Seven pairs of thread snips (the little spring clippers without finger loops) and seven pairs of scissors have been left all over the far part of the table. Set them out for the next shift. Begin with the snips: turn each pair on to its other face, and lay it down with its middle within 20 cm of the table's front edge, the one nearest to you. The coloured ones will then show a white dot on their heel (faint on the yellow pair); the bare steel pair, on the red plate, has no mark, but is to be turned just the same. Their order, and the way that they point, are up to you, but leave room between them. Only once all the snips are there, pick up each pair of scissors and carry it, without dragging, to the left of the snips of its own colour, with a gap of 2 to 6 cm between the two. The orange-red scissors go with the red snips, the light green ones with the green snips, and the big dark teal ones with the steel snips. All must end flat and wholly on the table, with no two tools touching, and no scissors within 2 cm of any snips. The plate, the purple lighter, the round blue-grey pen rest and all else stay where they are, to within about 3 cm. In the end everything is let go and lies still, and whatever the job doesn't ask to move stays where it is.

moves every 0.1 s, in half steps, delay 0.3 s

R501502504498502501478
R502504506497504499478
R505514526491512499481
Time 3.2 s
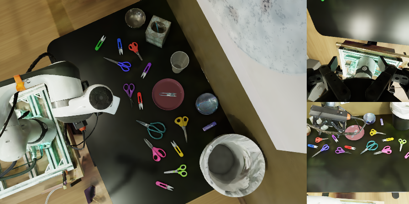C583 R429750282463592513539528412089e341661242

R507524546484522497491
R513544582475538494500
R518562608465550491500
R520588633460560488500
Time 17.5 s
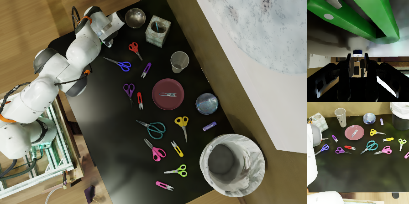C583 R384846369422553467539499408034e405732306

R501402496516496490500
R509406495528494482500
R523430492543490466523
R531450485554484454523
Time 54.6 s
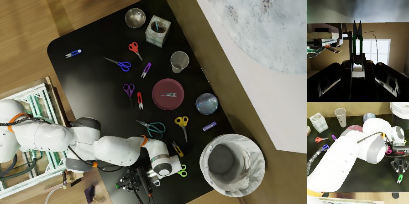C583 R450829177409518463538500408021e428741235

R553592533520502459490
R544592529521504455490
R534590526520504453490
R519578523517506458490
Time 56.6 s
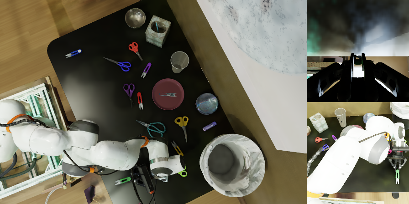C583 R463846183421553468538501407020e428735232

R497496499
R497496499500498500514
R497494499500498500513
R497492499500500500513
R496490499501500502506
R497482499
R497476497
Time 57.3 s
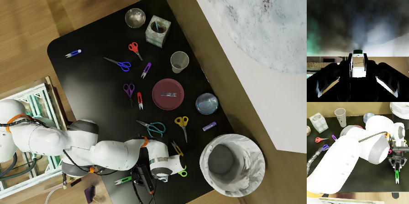C583 R463846184422554468538501408031e427734232

R497458497
R497442497
R500428500496500499500
R504418505494500496500
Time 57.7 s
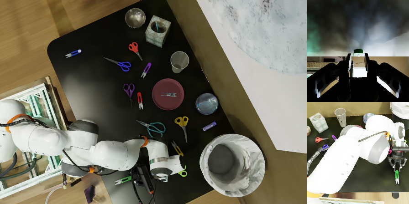C583 R463846184422554469538501407034e427733232

R521426518483504481500
R538436531474508467500
R564456552462514445525
R580470566455520431525
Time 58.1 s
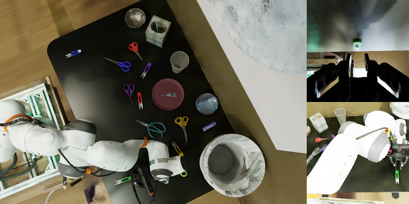C583 R465838184424556469537498407034e426727233

R591478575451526419522
R594480576451532413513
R595482573454536408500
R595482569457538405500
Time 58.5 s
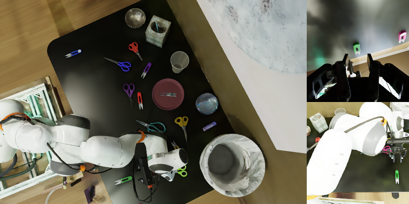C583 R478834191441572464523472407051e424714237

R598482564461540404500
R599482561465538402500
R601482561473538402500
R605484561477538400500
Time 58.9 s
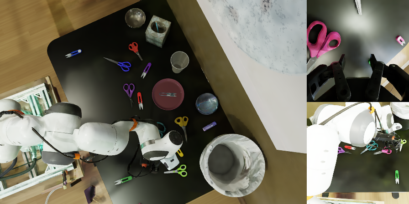C583 R496834205473586456482451415059e420704247

R603494560484536402500
R606506557487532405500
R594526546490524421500
R586540536489516436500e513616620
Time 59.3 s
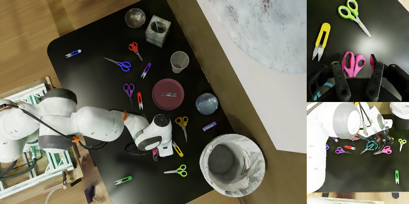C583 R513833216509586449438465430059e418702259

R568546519488506458500e515612592
R560546507487500473500
R549536502487494486500
R544526498487492494500
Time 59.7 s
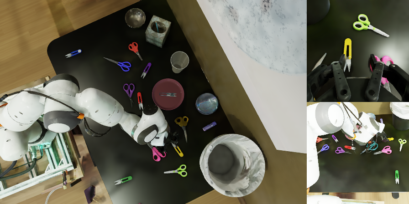C583 R523836224533577446418495443059e418709273

R537520498487492498500
R534518501487492500500
R533520504487490500500
R530524502487490500500
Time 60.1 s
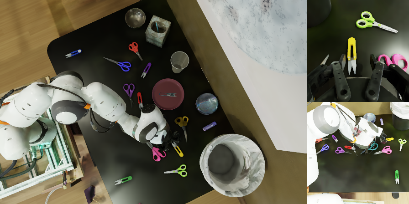C583 R525842225538574444416502446059e420718279

R528524503488490502500
R528524501488490502500
R528518503488490502500
R528514503490490501500
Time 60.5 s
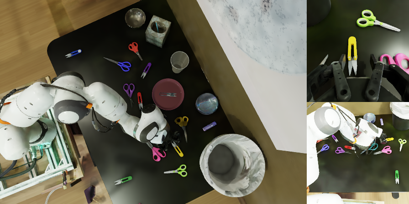C583 R526845225538573444416503446059e420720280

R528508503490490501500
R528506503490492501500
R528504501490492501500
R528504501488492502500
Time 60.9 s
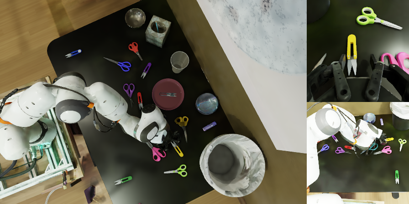C583 R526847225538573444416502446059e421722280

R523504500490492501500
R516502499491494503500
R509500497492496503500
R503496497492496503500
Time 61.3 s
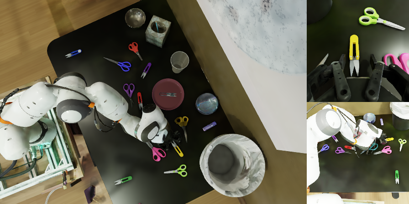C583 R528847225540572444417502445059e421724280

R499494498
R496492499
R494494502
R494496502
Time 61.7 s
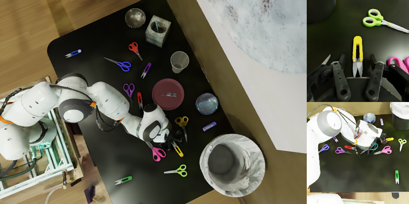C583 R530848225541571442418500443059e421727281

R494498500
R493498498
R493498498
R493500498
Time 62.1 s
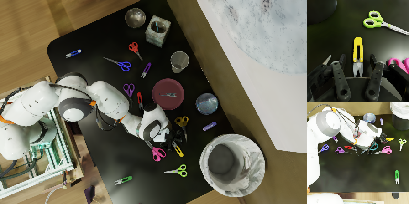C583 R530848225541570441418499442059e421727281

R494500500
R496498501
R497498503
R499498503
R499498503
R499498503502502499460
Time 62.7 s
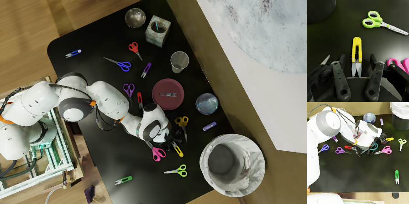C583 R529848224540570441418498442059e421727281

R499498503502502499460
R499500503502502499460
R499500503502502499460
R499502503502502499466
R499502503503502501476
